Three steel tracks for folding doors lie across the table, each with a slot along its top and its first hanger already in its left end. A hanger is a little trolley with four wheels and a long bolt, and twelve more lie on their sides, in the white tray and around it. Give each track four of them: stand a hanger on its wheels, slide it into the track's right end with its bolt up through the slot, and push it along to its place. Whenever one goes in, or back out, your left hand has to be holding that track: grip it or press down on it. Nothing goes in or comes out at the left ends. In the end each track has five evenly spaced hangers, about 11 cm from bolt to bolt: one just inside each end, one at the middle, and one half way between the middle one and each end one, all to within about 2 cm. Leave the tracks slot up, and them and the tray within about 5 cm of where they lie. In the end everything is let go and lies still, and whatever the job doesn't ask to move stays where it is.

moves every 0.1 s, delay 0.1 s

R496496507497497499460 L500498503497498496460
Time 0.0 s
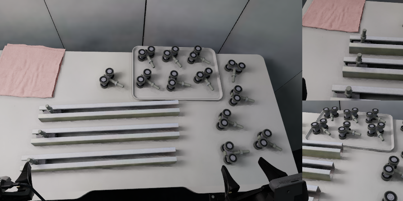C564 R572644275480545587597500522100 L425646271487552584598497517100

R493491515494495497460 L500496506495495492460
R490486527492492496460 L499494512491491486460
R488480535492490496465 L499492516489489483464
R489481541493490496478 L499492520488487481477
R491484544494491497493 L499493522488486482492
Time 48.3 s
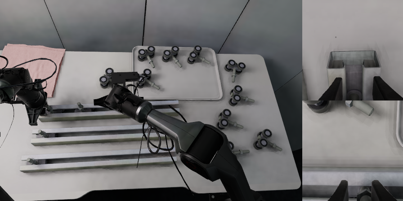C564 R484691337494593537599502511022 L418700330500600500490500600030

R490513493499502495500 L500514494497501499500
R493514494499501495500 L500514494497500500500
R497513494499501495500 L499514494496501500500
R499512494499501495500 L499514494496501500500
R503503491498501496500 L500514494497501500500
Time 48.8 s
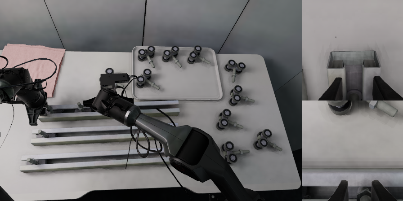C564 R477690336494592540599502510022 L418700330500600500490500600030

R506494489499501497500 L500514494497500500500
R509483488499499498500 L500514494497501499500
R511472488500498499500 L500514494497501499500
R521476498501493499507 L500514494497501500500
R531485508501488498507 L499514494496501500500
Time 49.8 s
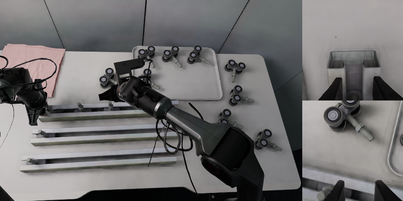C564 R492675342477588542593507537028 L418700330500600500490500600030

R541510520501480501500 L500514494497501500500
R541511520503482501500 L499514494496501500500
R540512519503483501500 L499514494497500500500
R539520516501483501500 L500514494497500500500
R535526513499483500500 L500514494497501500500
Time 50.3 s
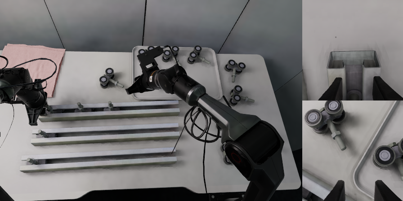C564 R507676353462584539580508560028 L418700330500600500490500600030

R525524506498487499500 L500514494497501499500
R521526504498489500500 L500514494496501499500
R520527503497489501500 L500514494497501500500
R520527503497489501500 L499514494497500500500
R518526502497491501500 L499514494496500500500
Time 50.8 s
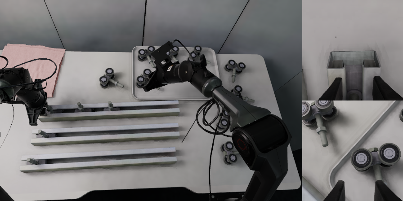C564 R515680359453581535569509572028 L418700330500600500490500600030

R512522497496494501500 L500514494497501500500
R509519495496495501500 L500514494497501499500
R509518495496495501500 L500514494496501499500
R510518496497495501500 L500514494497501500500
R510518496497496501500 L499514494497501500500
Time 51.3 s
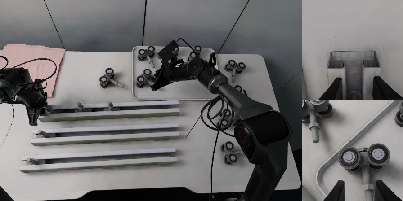C564 R518681362449579534563508577028 L418700330500600500490500600030

R510518496497496501500 L499514494496500500500
R510519495496496501500 L500514494497500500500
R508519493495496501500 L500514494497501500500
R505518491495497501500 L500514494496501499500
R503516491494498500500 L500514494497501499500
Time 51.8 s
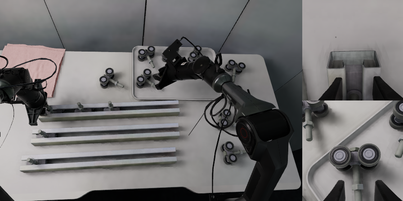C564 R521682364446577534560507579028 L418700330500600500490500600030

R502516490494499500500 L500514494497501500500
R503516490494499500500 L499514494497500500500
R503516490494499500500 L499514494497500500500
R503513492495499500500 L500514494496501500500
R502509494497499500500 L500514494496501500500
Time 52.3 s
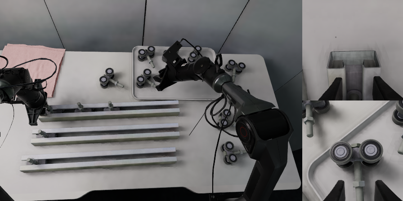C564 R521685362446578531560510579028 L418700330500600500490500600030

R500504497 L500514494497501499500
L500514494497501499500
L500514494497501500500
L499514494496500500500
R497509502 L499514494496500500500
R495518504 L500514494497501499500
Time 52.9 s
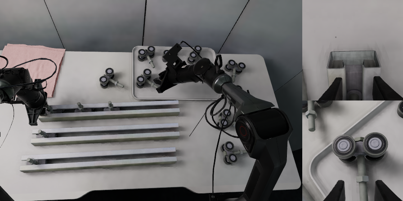C564 R521686361445578530559511580028 L418700330500600500490500600030

R492529507 L500514494497501500500
R489536510 L500514494497501500500
R488535511 L500514494497500500500
R487532511 L500514494497501499500
R489522510 L500514494497501499500
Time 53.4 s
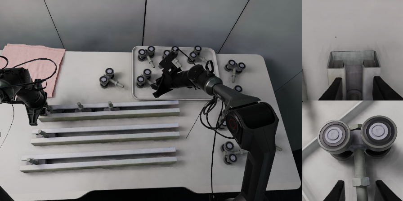C564 R519702363445579528559513579028 L418700330500600500490500600030

R491514509 L500514494497501500500
R494505508503499500471 L499514494496501500500
R495499507503499500471 L499514494496500500500
R496496505502499500483 L500514494497500500500
R496497504502500499483 L500514494497501499500
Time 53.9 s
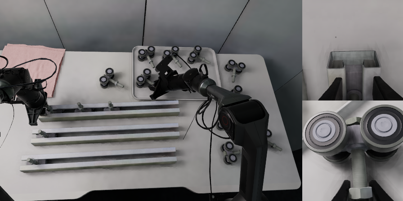C564 R517707364445579528559513580017 L418700330500600500490500600030

R497496504502500500483 L500514494497501499500
R497488504 L500514494497501500500
R497480503 L499514494496501500500
R499469495497502498490 L499514494496500500500
R501458488494504497490 L500514494497501500500
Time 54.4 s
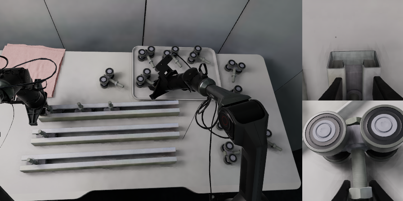C564 R518706363447580527560513579017 L418700330500600500490500600030

R506452481491509496490 L500514494497501500500
R509449477490513494490 L500514494496501499500
R516453477490517492490 L500514494497501499500
R522458479491519490490 L500514494497501500500
R528463481493521490490 L499514494497501500500
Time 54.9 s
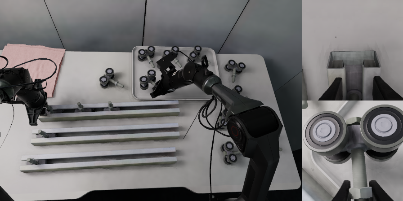C564 R522692353461590519573518566017 L418700330500600500490500600030

R531465484495522490490 L499514494496500500500
R532472481494522492490 L500514494497500500500
R531479477492521494490 L500514494497501500500
R529484473490520496490 L500514494497501499500
R530487471489520497490 L500514494497501499500
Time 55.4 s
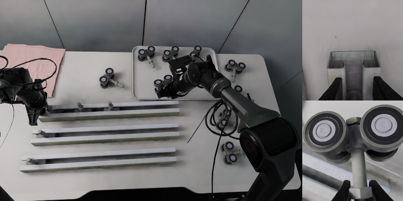C564 R535686342480597512590513540017 L418700330500600500490500600030

R531488471489520497490 L500514494497501500500
R531488471489519496490 L499514494496501500500
R530487471489519495490 L499514494496500500500
R530488469489519495490 L500514494497500500500
R528496471489520495490 L500514494497501500500
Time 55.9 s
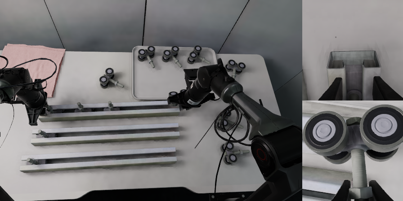C564 R547684329489599496598512514017 L418700330500600500490500600030

R526504474488521496490 L500514494496501499500
R521515479487520498490 L500514494496501499500
R517522483487519499490 L500514494497501500500
R511524489489514499490 L499514494497500500500
R506523492491510499490 L499514494496500500500
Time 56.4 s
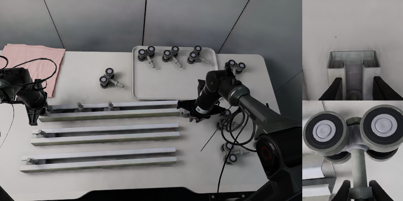C564 R555692320491598481599506487017 L418700330500600500490500600030

R503515497495506499490 L500514494497501500500
R501508500498504500490 L500514494497501500500
R501499505503502499523 L500514494496501499500
R502494509507501498523 L500514494496501499500
R504490517514500496517 L500514494497501500500
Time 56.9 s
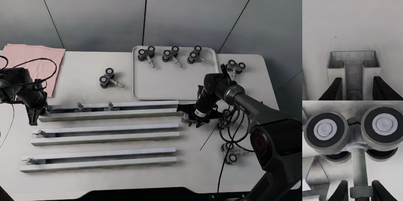C564 R556696320491597477598505483038 L418700330500600500490500600030

R505488520517499495500 L499514494497500500500
R504491516515499495500 L499514494496500500500
R504494513513499495500 L500514494496501500500
R504496511512499495500 L500514494497501499500
R505496511511499496500 L500514494497501499500
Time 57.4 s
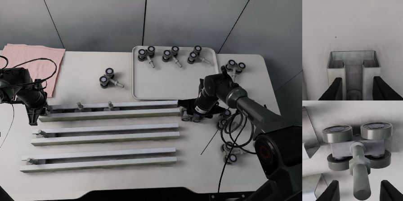C564 R557693326497600497599503486039 L418700330500600500490500600030

R504496510510499496500 L500514494497501500500
R504496509509499497500 L499514494497501500500
R503496509509499497500 L499514494497500500500
R503496509509499497500 L500514494497500500500
R503497507508499497500 L500514494496501500500
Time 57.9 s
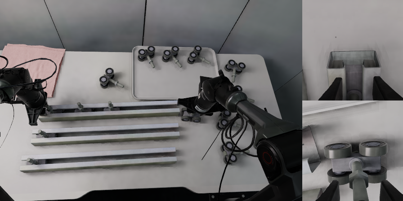C564 R557692331500600509599501488039 L418700330500600500490500600030

R502497504505500498500 L500514494496501499500
R502498501503500499500 L500514494497501499500
R501498500 L500514494497500500500
R501498500 L499514494497500500500
R501498500 L499514494497501500500
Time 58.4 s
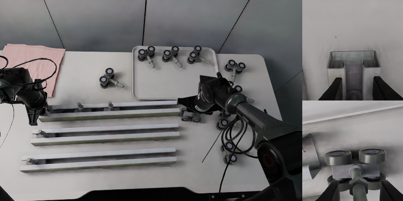C564 R558691332501599512599500489039 L418700330500600500490500600030

L500514494496501500500
L500514494496501500500
L500514494497501499500
L500514494497501499500
L500514494497501500500
R499506500500499500491 L499514494497501500500
R498513501500498500491 L499514494496500500500
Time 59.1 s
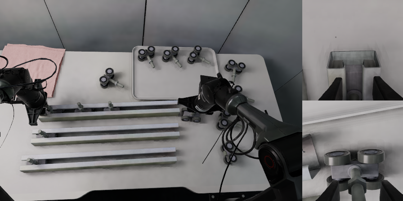C564 R558691332502599514599500489035 L418700330500600500490500600030

R497518502500497500495 L500514494497500500500
R497522502499496499500 L500514494497501500500
R498517500499497499469 L500514494497501499500
R499511499499498499469 L500514494496501499500
R500506499499499500483 L500514494496501500500
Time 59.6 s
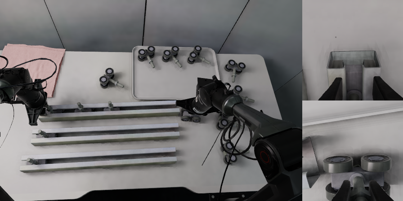C564 R557696333501599515600500491018 L418700330500600500490500600030

R500506499499499500483 L499514494497501500500
R500506499499499500483 L499514494497500500500
R499502501499501500490 L500514494496500500500
R499497502499503500490 L500514494497501500500
R499496506499506500490 L500514494497501499500
R500494509499508500490 L500514494496501499500
R500493510500508501490 L500514494497500500500
R500492511500507501490 L499514494497500500500
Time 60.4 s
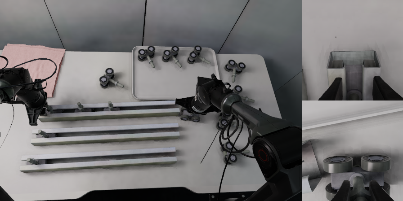C564 R557696334502599513599500485018 L418700330500600500490500600030

R500492510501506500490 L499514494496501500500
R501492512501505500490 L500514494497501500500
R502492513501504501490 L500514494497501500500
R502492511501503501490 L500514494496501499500
R502492509 L500514494497501499500
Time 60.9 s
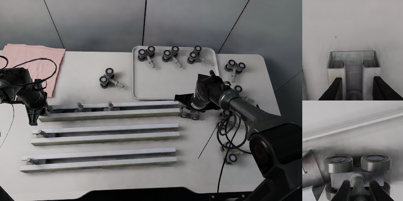C564 R556695336503599513598499481018 L418700330500600500490500600030

R501493506 L500514494497500500500
R501493506 L499514494496500500500
R501493505 L499514494496501500500
R501493505 L500514494497501500500
R501494505 L500514494497501500500
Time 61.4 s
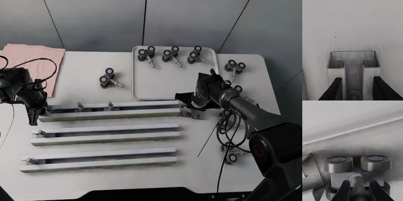C564 R557695337503599513598499480018 L418700330500600500490500600030

R500495503 L500514494496501499500
R500497502 L500514494497501499500
L500514494497501500500
L499514494497501500500
L499514494497500500500
R497500500501503500507 L500514494496500500500
R494501500501505500500 L500514494497501500500
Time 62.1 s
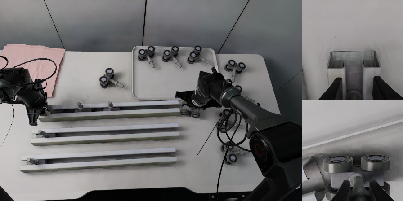C564 R557694338503599513598500478018 L418700330500600500490500600030

R493501501501505499500 L500514494497501499500
R492501501 L500514494497501499500
R491502500 L500514494497501500500
R493503499 L499514494496501500500
R494503498500490498500 L499514494496500500500
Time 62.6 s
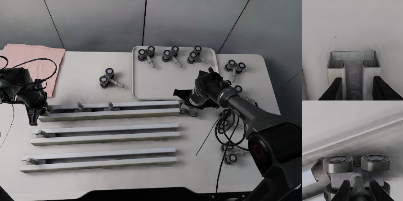C564 R554693338503599514596501472018 L418700330500600500490500600030

R494503499500482498500 L500514494497500500500
R493502500500478498500 L500514494497501500500
R492502501500479499500 L500514494496501499500
R490502502500483499500 L500514494496501499500
R489503502500486499500 L500514494497501500500
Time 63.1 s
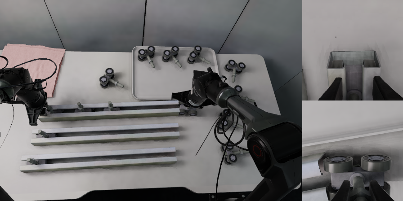C564 R553693339502599515600499494018 L418700330500600500490500600030

R490503501500490500500 L499514494497501500500
R488503501500492500500 L499514494496500500500
R487503501500492500500 L500514494496500500500
R486503501500492500500 L500514494497501500500
R488502501500494500500 L500514494497501499500
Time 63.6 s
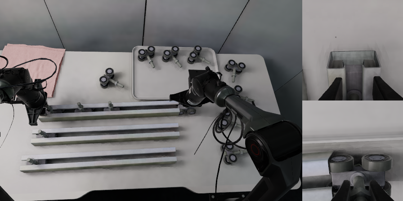C564 R551694339501599515600499504018 L418700330500600500490500600030

R488502501500495500500 L500514494497501499500
R487501502500495500500 L500514494497501500500
R487501502500495500500 L499514494496501500500
R487501502500496500500 L499514494496500500500
R487501500 L500514494497500500500
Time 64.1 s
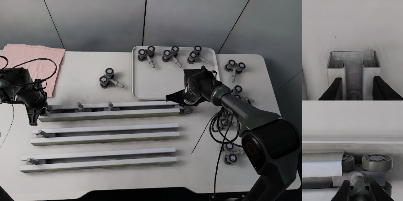C564 R547694340500599514600499507018 L418700330500600500490500600030

R488501500 L500514494497501500500
R488501500 L500514494496501499500
R487501500 L500514494497501499500
R488501500 L500514494497501500500
R488501500 L499514494496500500500
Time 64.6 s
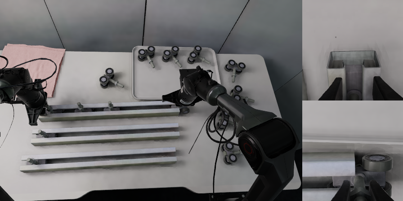C564 R544694339500599514600499509018 L418700330500600500490500600030

R488501500 L499514494496500500500
R489501500 L500514494497501500500
R489501500 L500514494497501500500
R488501500 L500514494497501499500
R487501500 L500514494496501499500
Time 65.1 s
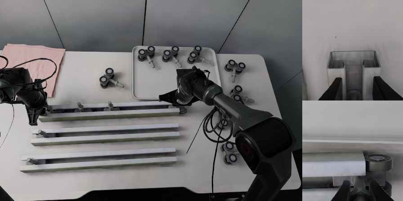C564 R542694339500599513600498508018 L418700330500600500490500600030

R488501500 L500514494496501500500
R489501500 L499514494497501500500
R493501500 L499514494497500500500
R494501501 L500514494497501500500
R495501501 L500514494497501500500
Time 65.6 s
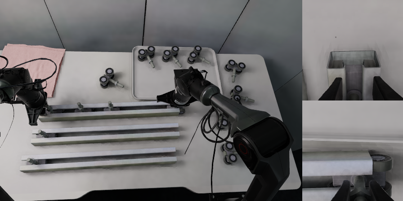C564 R540694339501599513600498509018 L418700330500600500490500600030

R496500501 L500514494496501499500
R497500501 L500514494496501499500
L500514494497501500500
L499514494497500500500
L499514494496500500500
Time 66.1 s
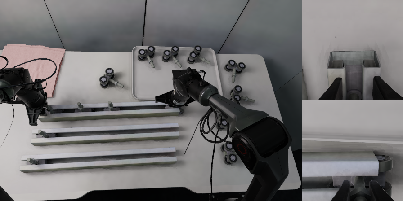C564 R539695339500599514599498510018 L418700330500600500490500600030

L500514494496501500500
R494499500500501500514 L500514494497501499500
R488499500 L500514494497501499500
R476501497500501500496 L500514494497501500500
R470506492498500499491 L499514494496501500500
R465510489496500498500 L499514494496500500500
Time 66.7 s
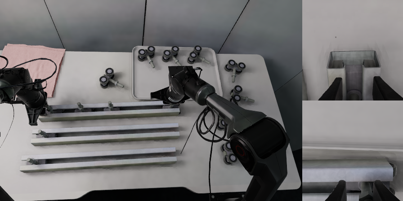C564 R531691341497598519600501509022 L418700330500600500490500600030

R461511487495500497500 L500514494497500500500
R464512486495501497500 L500514494497501499500
R466512486495501496500 L500514494496501499500
R473513487495500496500 L500514494497501500500
R479513488495500496500 L499514494497501500500
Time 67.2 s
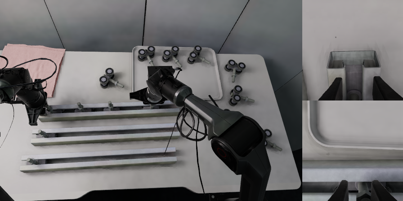C564 R513691339496598519600502509022 L418700330500600500490500600030

R486513490495501495500 L499514494496500500500
R489513490495501495500 L500514494496500500500
R493513490496501496500 L500514494497501499500
R496513491496500496500 L500514494497501499500
R500507490496500496500 L500514494496501500500
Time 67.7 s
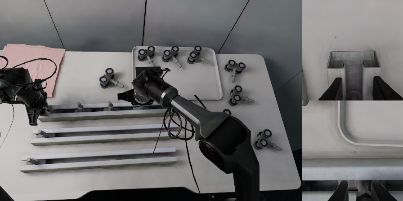C564 R505691338496598519600502509022 L418700330500600500490500600030

R503502489497500496500 L499514494496501500500
R506489486498500497500 L499514494497500500500
R507476484499500498500 L500514494497501500500
R510474494503498498508 L500514494496501499500
R513479504505496498508 L500514494496501499500
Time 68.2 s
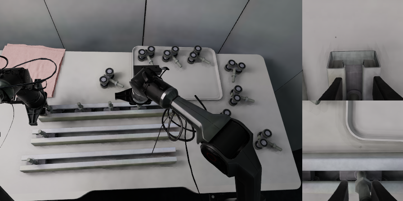C564 R503682336494597521599504510026 L418700330500600500490500600030

R516494520507494498500 L500514494497501500500
R519504532509493498500 L499514494497500500500
R521510540510492498500 L500514494496500500500
R521512542510492498500 L500514494497501500500
R521514541509492497500 L500514494497501499500
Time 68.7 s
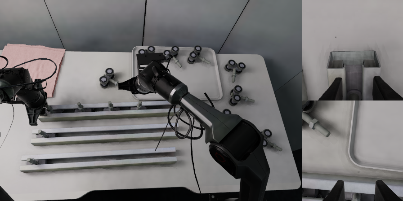C564 R506677349487592536598507519029 L418700330500600500490500600030

R521516541509492497500 L500514494496501499500
R522515541509492497500 L500514494496501500500
R522512542510492497500 L499514494497501500500
R521514542510492498500 L499514494497500500500
R518516541510491499500 L500514494497501500500
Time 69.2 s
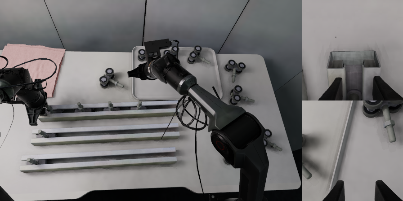C564 R511678367481585549595504531029 L418700330500600500490500600030

R513517527506494499500 L500514494497501500500
R512519523504495499500 L500514494496501499500
R511519521504495500500 L500514494496501499500
R511519522504495500500 L500514494497500500500
R511518516502497499500 L499514494497501500500
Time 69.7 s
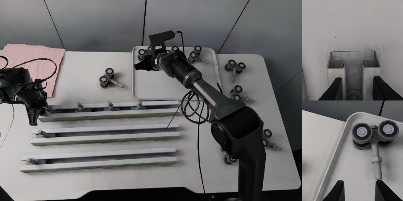C564 R514680379474578557592503539029 L418700330500600500490500600030

R511517513501498499500 L499514494496501500500
R510516510501498499500 L500514494496501500500
R511516510501498499500 L500514494497500500500
R511516509501499499500 L500514494497501499500
R511516508 L500514494496501499500
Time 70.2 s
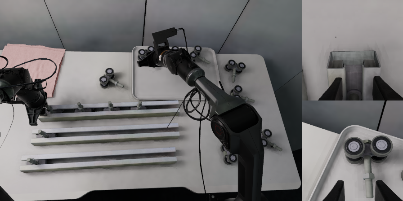C564 R515681385471574560591502542029 L418700330500600500490500600030

R510516507500499498500 L500514494496501500500
R509516505 L499514494497500500500
R509516504499499498500 L500514494497500500500
R509516503 L500514494496501500500
R509516502 L500514494496501499500
